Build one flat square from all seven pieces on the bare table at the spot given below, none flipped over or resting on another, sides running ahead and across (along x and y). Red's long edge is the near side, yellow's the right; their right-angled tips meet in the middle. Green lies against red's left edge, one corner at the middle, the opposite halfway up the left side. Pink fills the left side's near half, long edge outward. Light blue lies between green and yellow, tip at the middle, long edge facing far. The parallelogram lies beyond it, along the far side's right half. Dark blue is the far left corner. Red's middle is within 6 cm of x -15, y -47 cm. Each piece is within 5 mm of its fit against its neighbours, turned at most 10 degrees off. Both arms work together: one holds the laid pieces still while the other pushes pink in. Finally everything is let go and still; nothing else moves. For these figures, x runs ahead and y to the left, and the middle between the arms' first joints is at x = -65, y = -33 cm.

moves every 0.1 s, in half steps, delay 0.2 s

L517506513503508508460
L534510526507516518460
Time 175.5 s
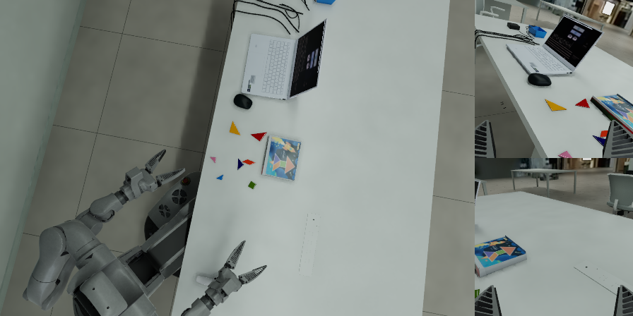C582 R517823196569535563567502426119e380784104 L432822293572536559569470434119e318784176

L561508544512528529460e505644667
L578510555518536535471e524654734
L596508563525544540480
L598510569529548542495
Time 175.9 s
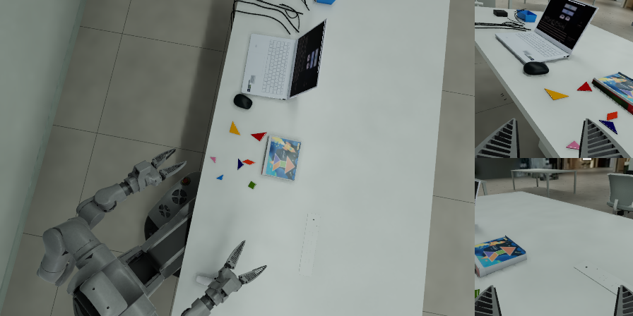C582 R517823196569535563567502426119e380784104 L438828298573546551563484424060e319799197

L593512570533550544500
L585514570533550544500
L576520567535550546500
L569520571537550549500
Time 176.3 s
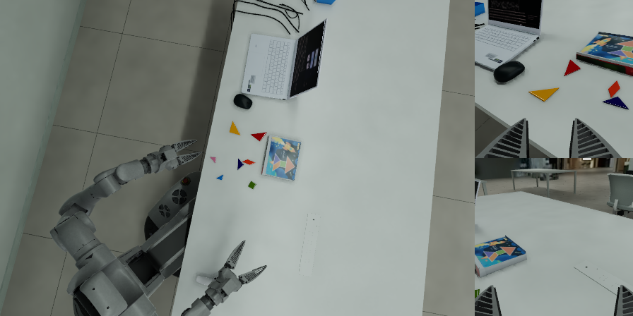C582 R517823196569535563567502426119e380784104 L457833308572560535534514407046e327807250

L565512571539552547500e574306675
L563502578541552545500e597306641
L560494588541552545500
L570486591543556549500e645382582
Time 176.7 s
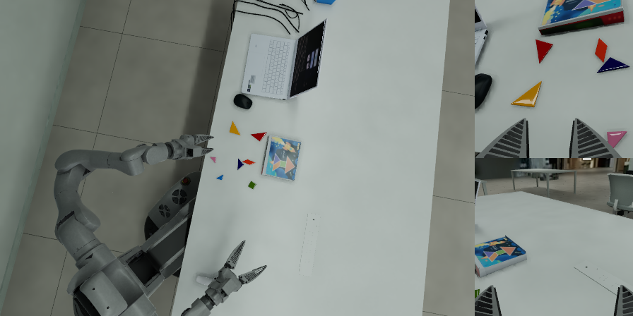C582 R517823196569535563567502426119e380784104 L471846315557579523483539409046e342778290

L576488589546564555500e668400567
L580490588548572565500e689406553
L581494584549580575500e712404532
L579490581551584582500e726402505
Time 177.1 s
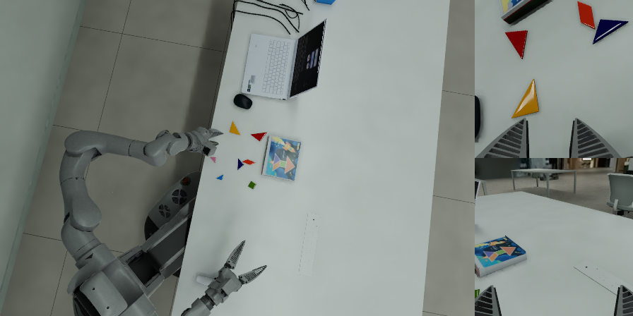C582 R517823196569535563567502426119e380784104 L479852321544587522451543425046e362763301

L573482573545578577500e722408475
L574476555534566566500e704426442
L562482526519546545500
L545496509512534535500
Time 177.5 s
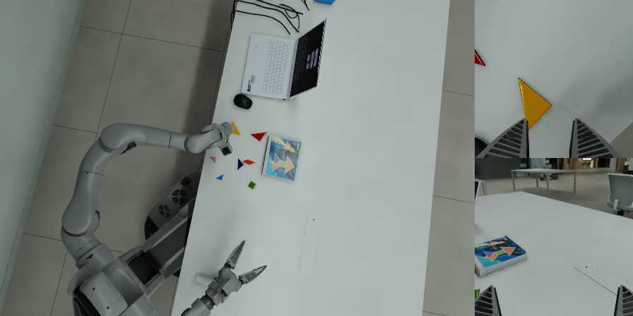C582 R517823196569535563567502426119e380784104 L487858332508595531406517470046e398750301

L522502501507518520500
L512496497504508506500e529488480
L502496502e508488495
L508492501
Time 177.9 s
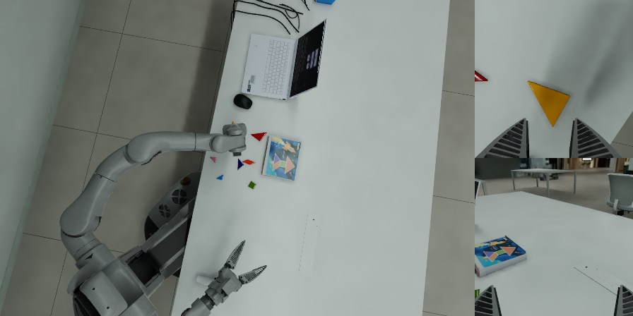C582 R517823196569535563567502426119e380784104 L494858334495593538400498490046e419746291

L506496498
L504500498
hold
hold
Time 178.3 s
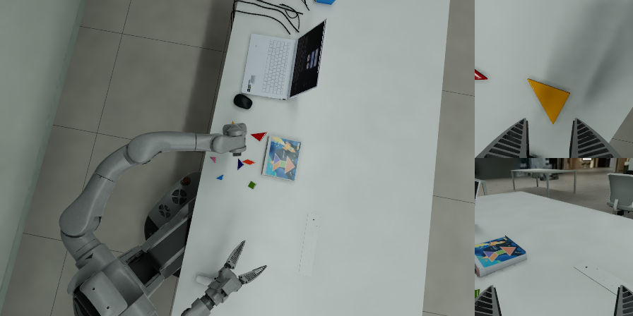C582 R517823196569535563567502426119e380784104 L494858335495592538400498491046e419745290

hold
Le513474489
Le528452476
L512482507e534440466
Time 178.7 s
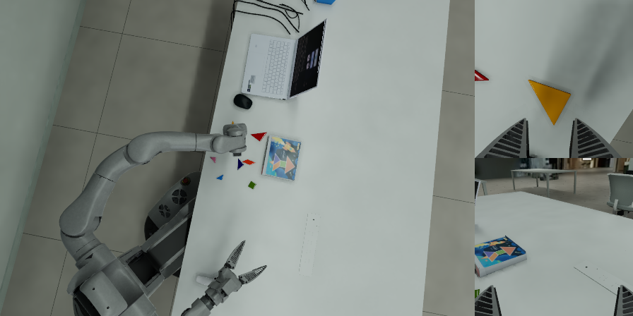C582 R517823196569535563567502426119e380784104 L493860334494593537400497491046e421743289

L508484507e532450464
L513480511
L515480513
L501492512
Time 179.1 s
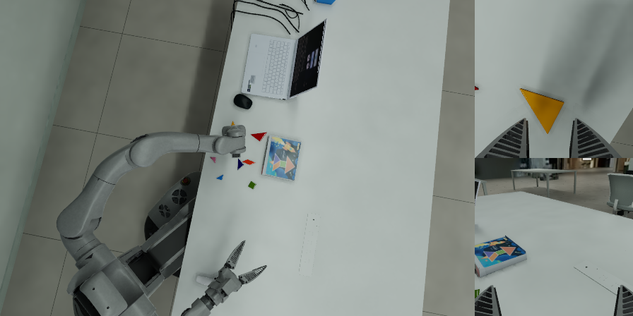C582 R517823196569535563567502426119e380784104 L494859333494593537400497492046e425737285

L497498508
hold
L498500502
L496502502
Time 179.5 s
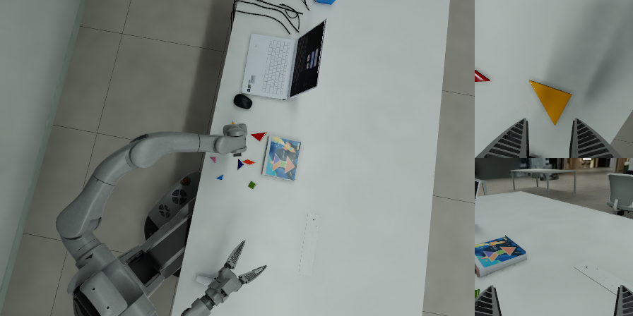C582 R517823196569535563567502426119e380784104 L495857334495592538400499491046e426735284

L496502502
hold
hold
hold
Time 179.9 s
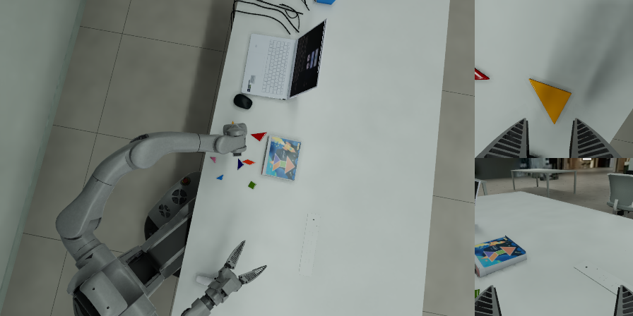C582 R517823196569535563567502426119e380784104 L494857335495592538400499491046e426735284

L498512500
L498522502
L496532502
L494534502
L494536502500498502500e517520485
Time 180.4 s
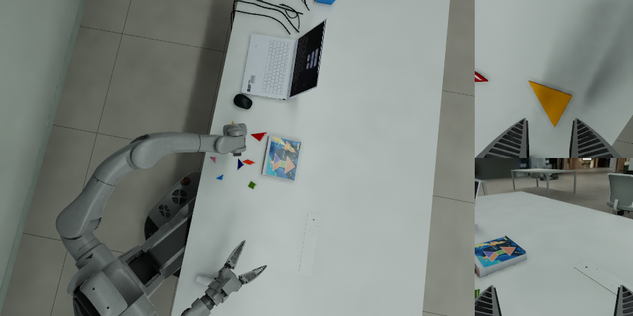C582 R517823196569535563567502426119e380784104 L494860335496592538400499491046e426736283

L496536504e517520483
L502524498
L496520498
L496514500
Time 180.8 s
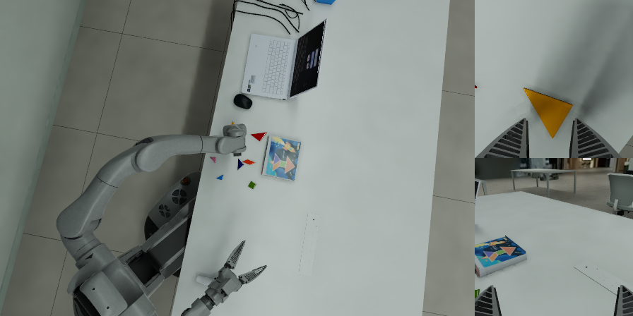C582 R517823196569535563567502426119e380784104 L494865336495592538401499490046e429740281

L496510500
L496508498
L496508498
L498508500e509498491
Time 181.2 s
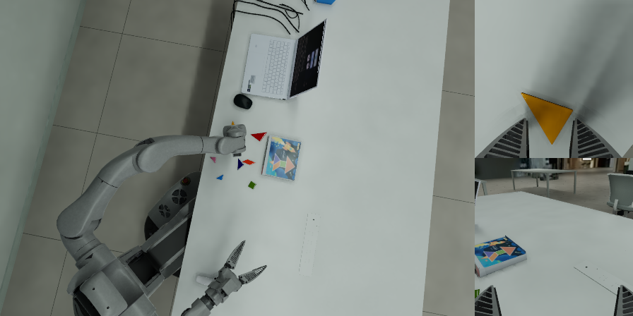C582 R517823196569535563567502426119e380784104 L494867336495592538401499490046e429741281

L498508500e509498489
L500500500
L500500500
L498492500
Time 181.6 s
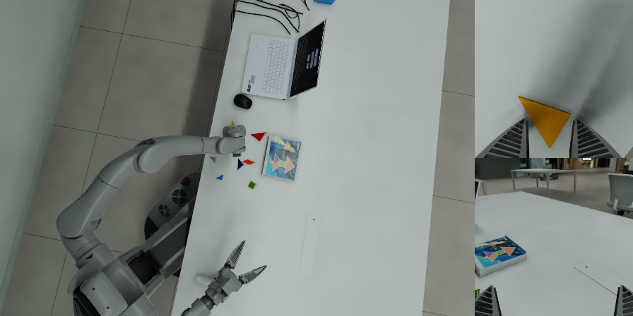C582 R517823196569535563567502426119e380784104 L493868335494592538401498489046e430741280

L498492502
L498494502
hold
hold
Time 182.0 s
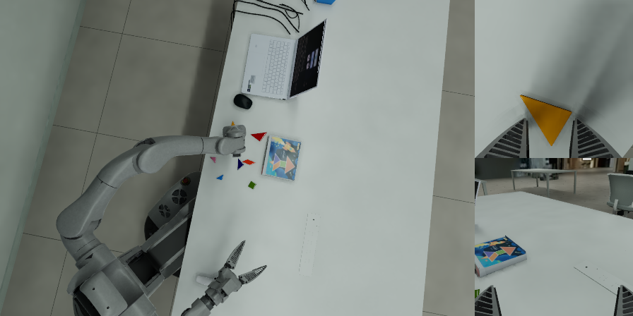C582 R517823196569535563567502426119e380784104 L493867335495592538400498490046e430740280

hold
hold
L496502504498498500500
L496502504
L498504502
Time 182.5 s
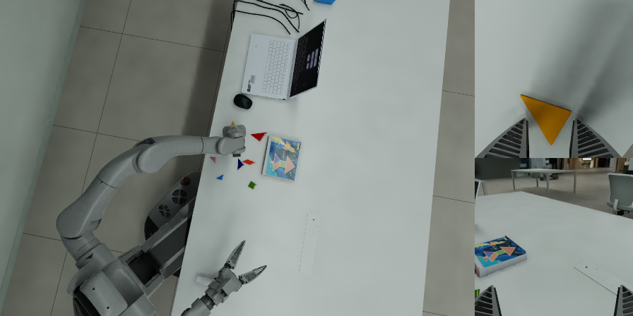C582 R517823196569535563567502426119e380784104 L493867335495592538401499490046e430740280

L500506496
L500506496
L500506494
L500506496e509502489
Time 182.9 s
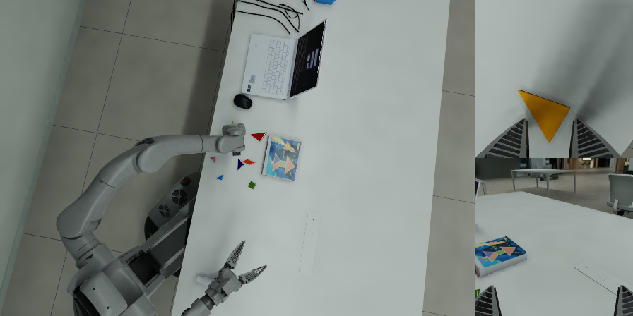C582 R517823196569535563567502426119e380784104 L493867336495592538401499489046e430740280

L502504496e509502489
L506500500
L504502500
L504502502
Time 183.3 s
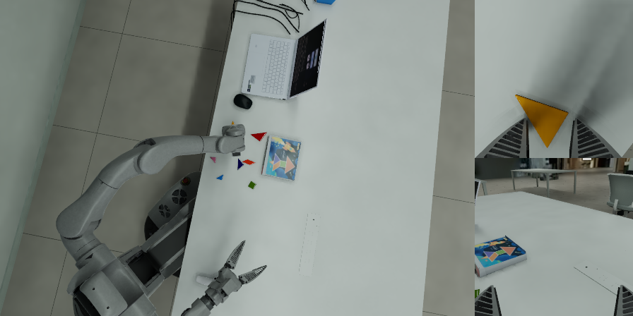C582 R517823196569535563567502426119e380784104 L492868335494593537401498489046e431740279

L504502502
hold
hold
hold
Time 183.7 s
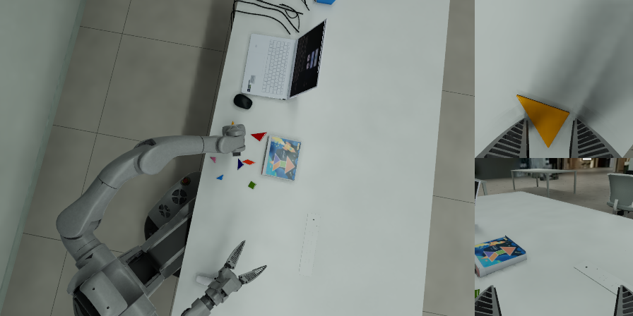C582 R517823196569535563567502426119e380784104 L493868336494593537401498489046e431740279

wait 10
L502500502
L502498502
hold
hold
hold
hold
hold
hold
L502500500502500500495
L502500500502500500495
L500500502500500500495
L498500502500500500495
L498500502500500500495
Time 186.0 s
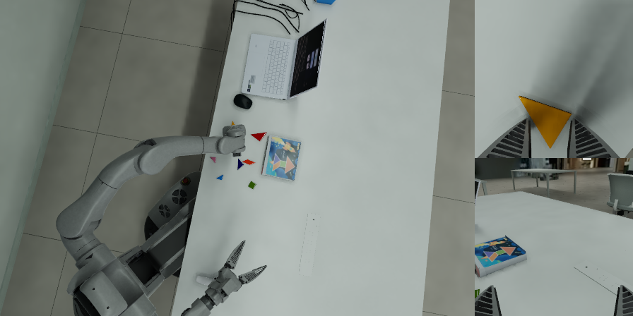C582 R517823196569535563567502426119e380784104 L493868335495593537401499489041e431740279

L500500500500500502495
L498500500500498502495
L496502498500500500495
L498502498500500500495
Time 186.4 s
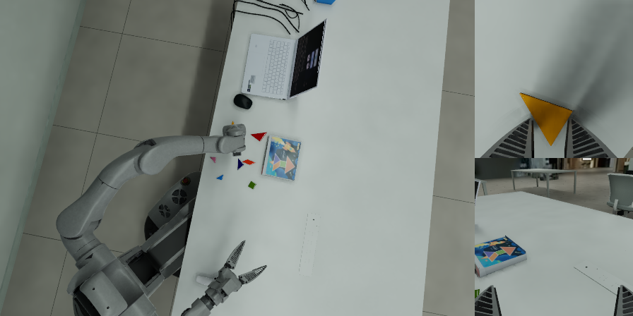C582 R517823196569535563567502426119e380784104 L493868336494592538401498489032e431740279

L500502498500500500495
L500502498500500500495
L498502498498500502507
hold
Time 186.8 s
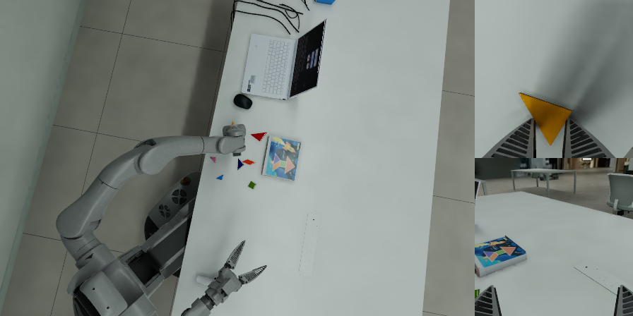C582 R517823196569535563567502426119e380784104 L493868336495592538401499489030e431740279

hold
L498484496
L500466496
L509464481500508498500
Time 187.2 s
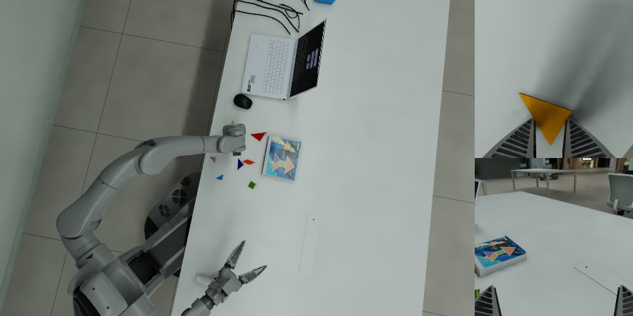C582 R517823196569535563567502426119e380784104 L493868335494593537401497490030e431739279

L521472461502516498500
L533478430502530498500
L542478413502538498500
L547480395502544498500
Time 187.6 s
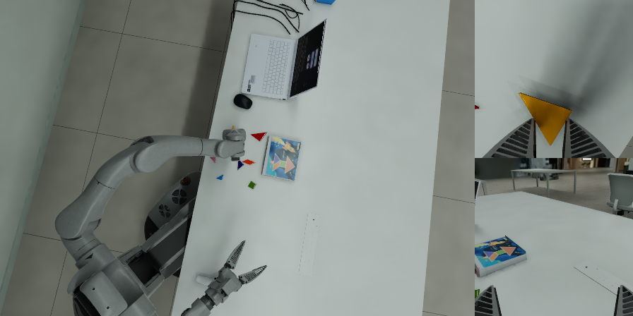C582 R517823196569535563567502426119e380784104 L494864328497593537400497498030e429733280

L552482387502548498500
L552486381502550498500
L552486379500552498500
L555488375500552498500
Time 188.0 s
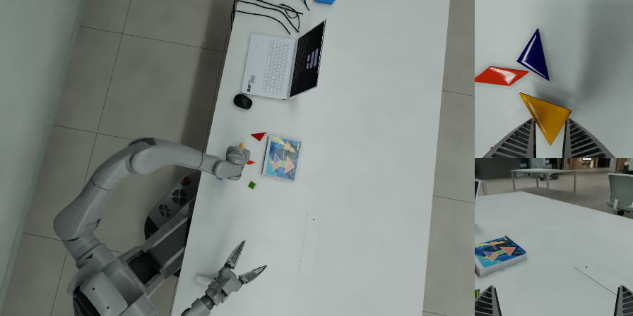C582 R517823196569535563567502426119e380784104 L503862303510593536405498532030e430725276

L555490375502550498500
L553494373502550498500
L553496371500552500500
L551498373500552500500
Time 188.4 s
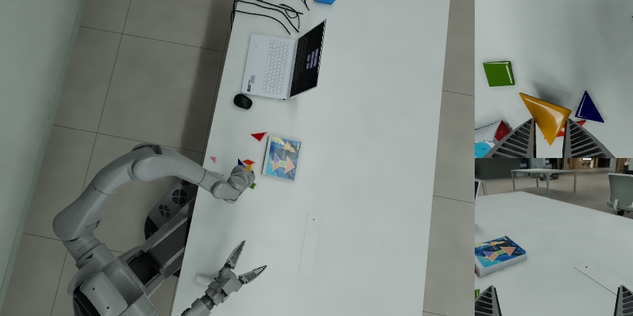C582 R517823196569535563567502426119e380784104 L511861281521593531420498559030e433722271

L553500375500550498500
L548502383500548498500
L546504389500546500500
L536506412502534500500
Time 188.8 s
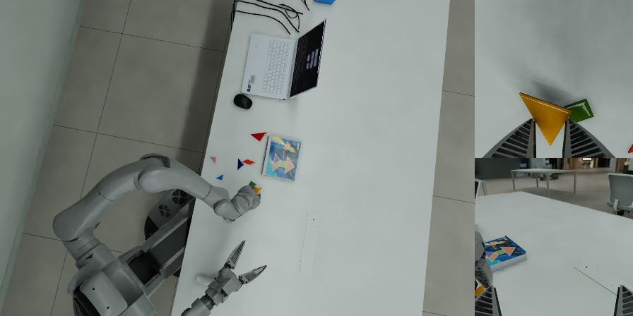C582 R517823196569535563567502426119e380784104 L521862253532593520449499586030e438722261

L529506432502526500500
L519516459500518500500
L514524477500510498500e508530499
L507518492e504524506
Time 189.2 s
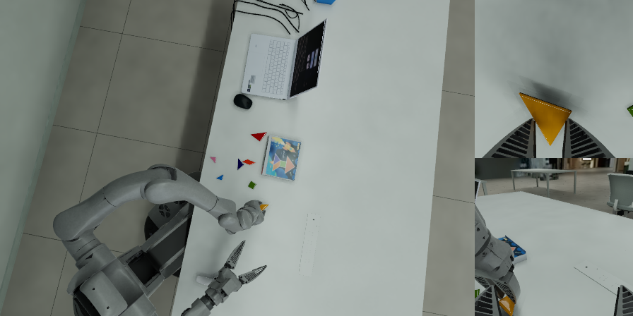C582 R517823196569535563567502426119e380784104 L526863239535593514465499594030e441725255

L504508500
L508498507
L510496507
L509494509
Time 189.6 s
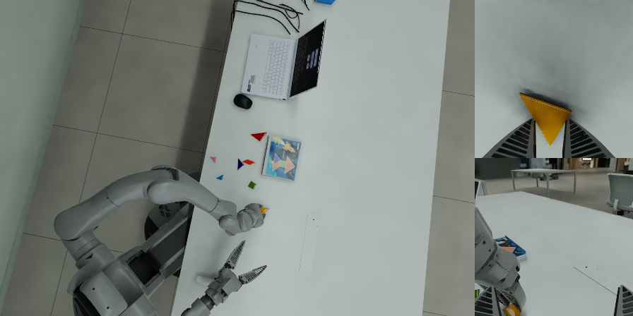C582 R517823196569535563567502426119e380784104 L526867236535593513468499595030e442728255

L509494509
L506496504
hold
hold
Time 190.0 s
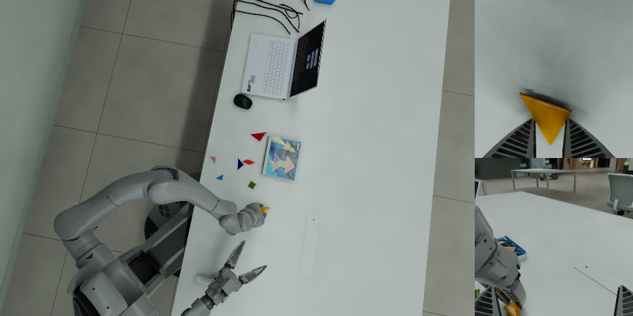C582 R517823196569535563567502426119e380784104 L527866237536592513468499595030e442728255

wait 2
L500504500
L502508500
L502510500
L500510500
L498506500
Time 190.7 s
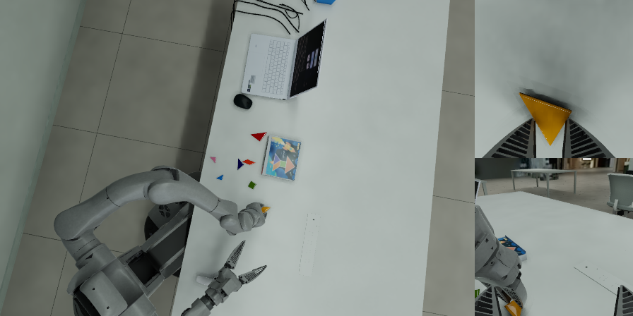C582 R517823196569535563567502426119e380784104 L528866237536592514468499595030e442729255

L498504500e499514514
L498504500e497514514
L494508500
L496504500500498502514
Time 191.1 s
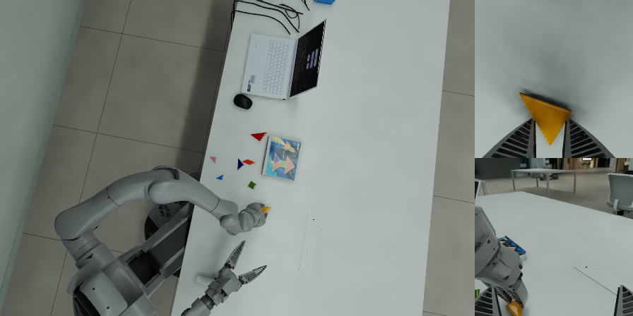C582 R517823196569535563567502426119e380784104 L528867237536592514468499595030e442730255

L498500498500498502509
L498500500500500500505
hold
hold
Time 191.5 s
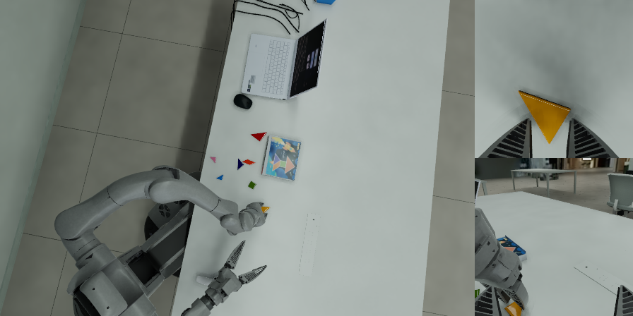C582 R517823196569535563567502426119e380784104 L527867238535592514468498595039e442730256

L504498500
hold
hold
hold
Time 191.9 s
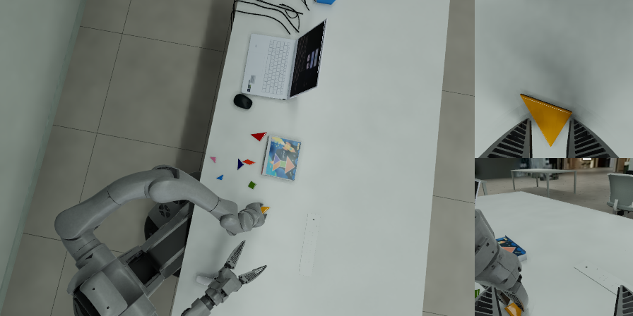C582 R517823196569535563567502426119e380784104 L527867237536592514468498595039e442730256

hold
L500482502
L500464500
L498460526500494502500
L495468550500488502500
L496472584502480500500
L495472606502474500500
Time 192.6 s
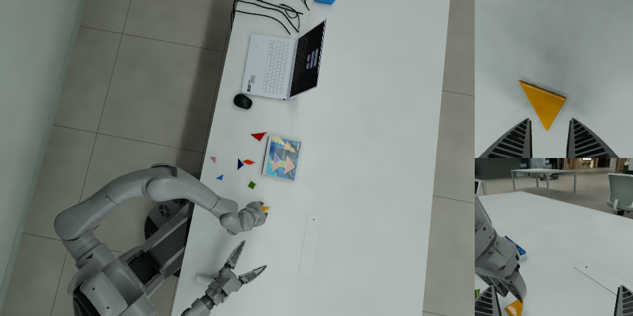C582 R517823196569535563567502426119e380784104 L528861242535592515464498593039e440727259

L493476628502470500500
L497480636504468498500
L495486640504468498500
L495490636502468496500
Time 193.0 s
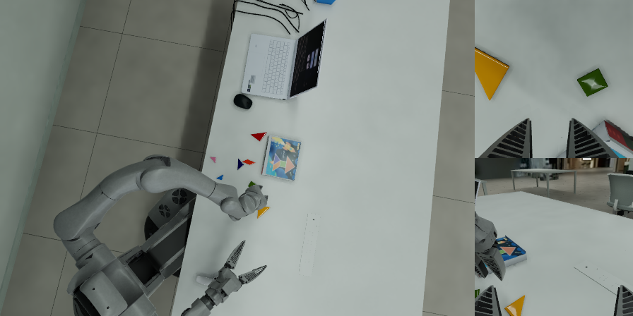C582 R517823196569535563567502426119e380784104 L527857261532592522450497586039e437725264

L493498636504468496500
L491506636504468496500
L491512634502468494500
L491518634502468494500
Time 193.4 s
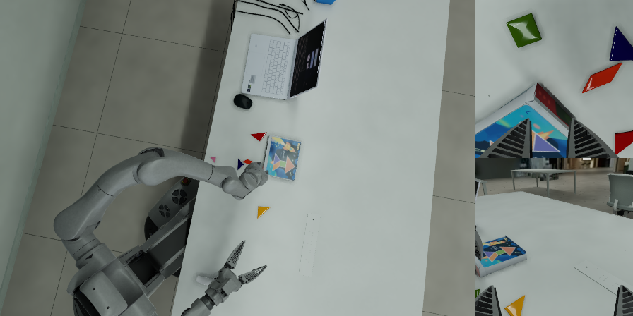C582 R517823196569535563567502426119e380784104 L527855292529590534430495572039e435727270

L492524624502470494500
L492528612502472494500
L492534584502480496500
L494538560500486496500
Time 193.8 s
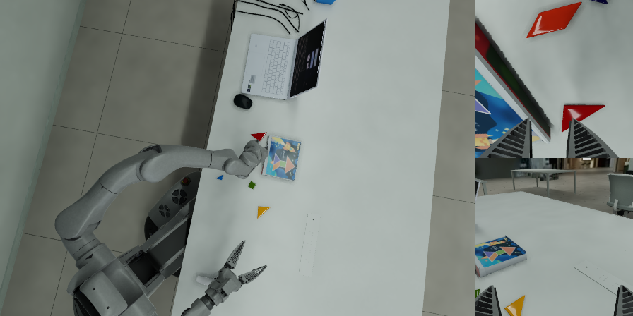C582 R517823196569535563567502426119e380784104 L526857316525587542418497557039e435734272

L496540530500492498500
L497540516
L500526500
L498512496
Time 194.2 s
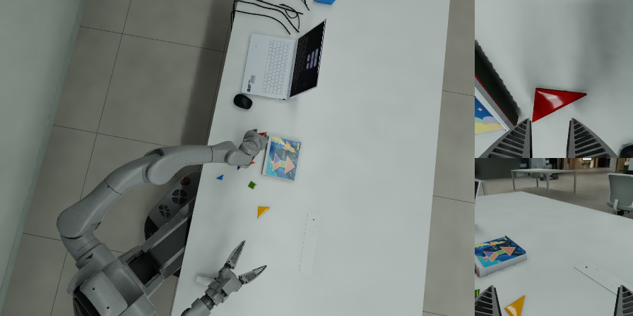C582 R517823196569535563567502426119e380784104 L525864328523586545413498548039e437743270

L500504496
hold
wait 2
L500504496498500500474
L500508496498500500474
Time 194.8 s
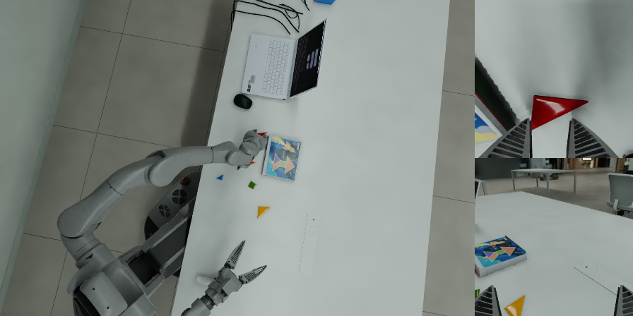C582 R517823196569535563567502426119e380784104 L525866328523586545413498549039e437745269

L502508496500500500488
L502508494
L500508496
L500506500
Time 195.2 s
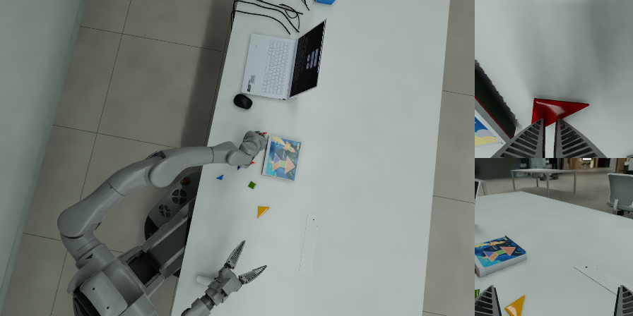C582 R517823196569535563567502426119e380784104 L525867328523586545413498549011e438746269

L502504502
L500506500
L490506493
L483504491
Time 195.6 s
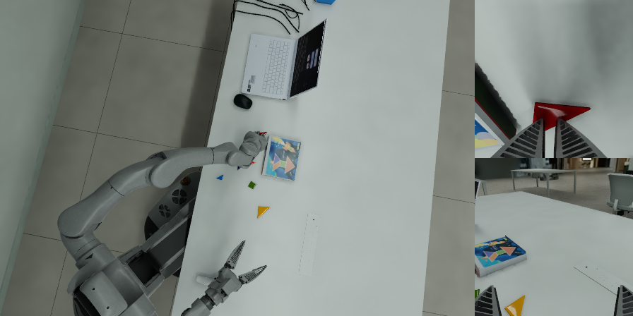C582 R517823196569535563567502426119e380784104 L526868328523586545413498549011e438746269

L471504484
L461504481
L451504479
L447504478
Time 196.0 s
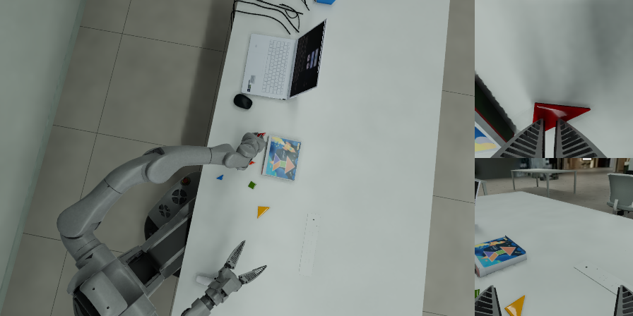C582 R517823196569535563567502426119e380784104 L522868326525586545413499549011e435742274

L447504478
L447504478
L445504478
L445504478
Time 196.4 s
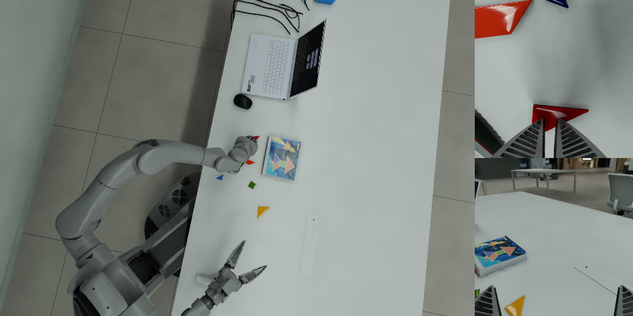C582 R517823196569535563567502426119e380784104 L514868322525586545413499549011e430736280

L445504478
L447504478
L447504476
L445504476
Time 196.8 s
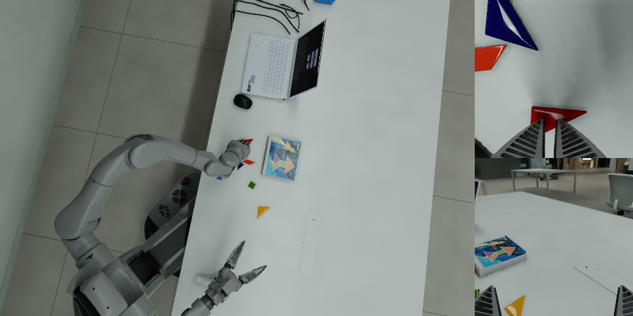C582 R517823196569535563567502426119e380784104 L505868317525586545413499549011e425731284

L445504478
L445504478
L445504478
L445504478
